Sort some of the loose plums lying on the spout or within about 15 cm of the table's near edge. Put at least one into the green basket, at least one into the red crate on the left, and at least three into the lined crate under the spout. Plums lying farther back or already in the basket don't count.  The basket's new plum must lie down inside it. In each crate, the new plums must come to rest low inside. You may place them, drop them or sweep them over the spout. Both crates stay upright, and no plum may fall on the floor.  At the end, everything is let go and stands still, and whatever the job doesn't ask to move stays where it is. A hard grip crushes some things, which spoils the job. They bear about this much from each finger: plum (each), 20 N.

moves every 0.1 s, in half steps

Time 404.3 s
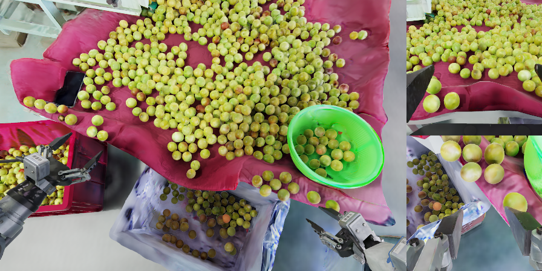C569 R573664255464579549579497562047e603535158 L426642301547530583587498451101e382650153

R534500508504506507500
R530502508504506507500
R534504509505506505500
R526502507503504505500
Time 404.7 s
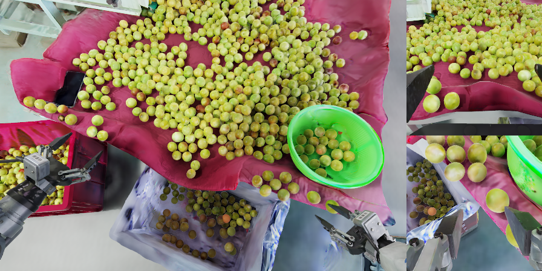C569 R579664257463576553581499559047e605538157 L426642301547530583587498451101e382650153

R521502504501504504500
R517502505503504504500
R513502504e508516490
R515502501501502504500
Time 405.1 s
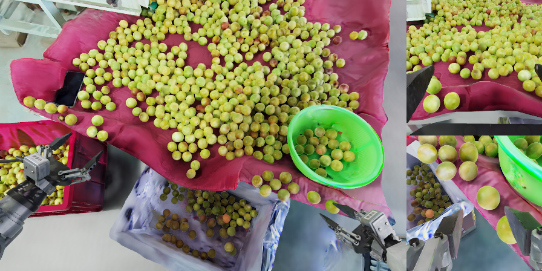C569 R582664258462575555582500557047e606540156 L426642301547530583587498451101e382650153

R515500503503502504500
R513502504
R506502501
hold
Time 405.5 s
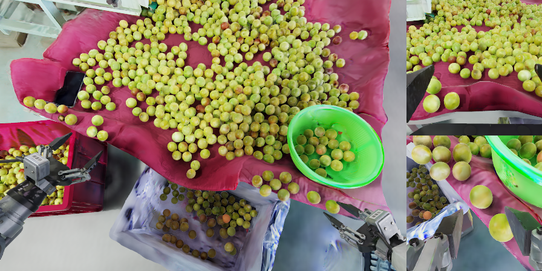C569 R585664259462573556583500556047e607542156 L426642301547530583587498451101e382650153

hold
hold
R488524513503494495500
R479548529508486490500
R472554534505488493500
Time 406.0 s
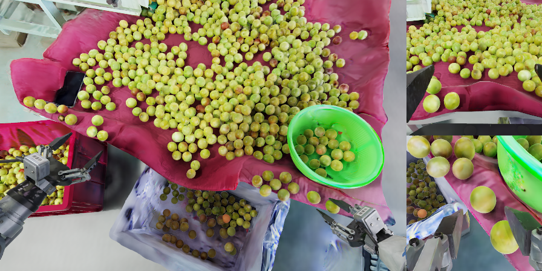C569 R582670262462574556579495561047e611549157 L426642301547530583587498451101e382650153

R477548537
R482534532
R486528523
R493514514502500500495
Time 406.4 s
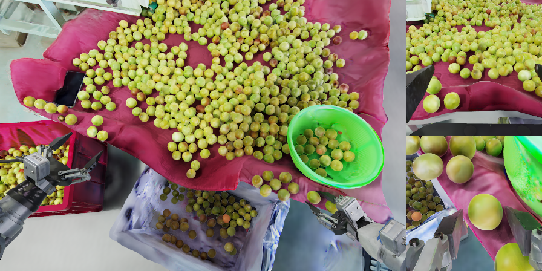C569 R578677268461574556578494562046e616561158 L426642301547530583587498451101e382650153

R497504505502500500495
R502502500500500500490
R500502498500500500490
R500500500500500500490
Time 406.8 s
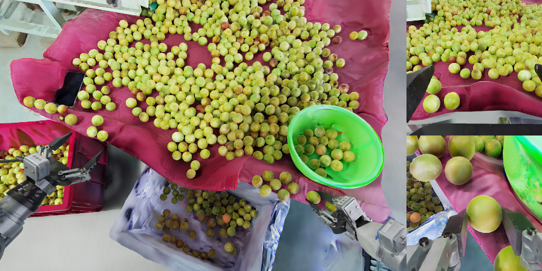C569 R578677268461573556578494562035e616562158 L426642301547530583587498451101e382650153

R500500498500500500490
R498500498500500500490
R498500498500500500495
R498500500500500500495
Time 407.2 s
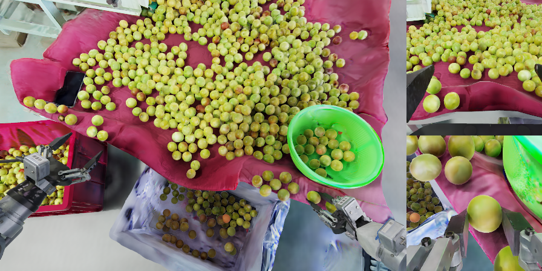C569 R579677268462573556578493562034e616560158 L426642301547530583587498451101e382650153

R498462500498500500495
R500424500500500500505
R501440504
R498484498
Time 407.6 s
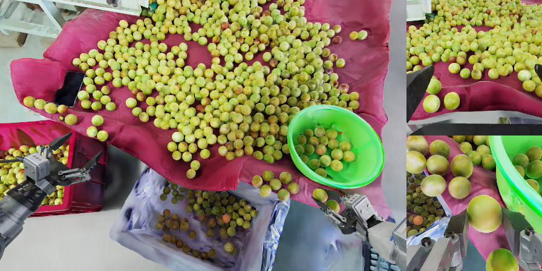C569 R579668268462573556578493562034e612552158 L426642301547530583587498451101e382650153

R497502496
hold
hold
R471498489
R444496476
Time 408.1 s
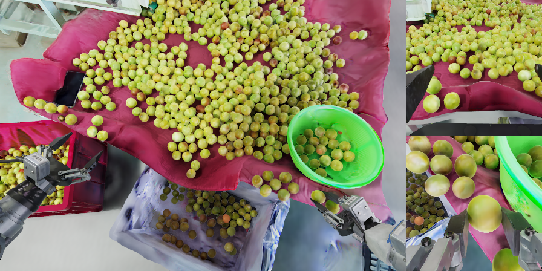C569 R576668267462573557579493561034e612551158 L426642301547530583587498451101e382650153

R440496473
R440506473
R437514472
R435516468
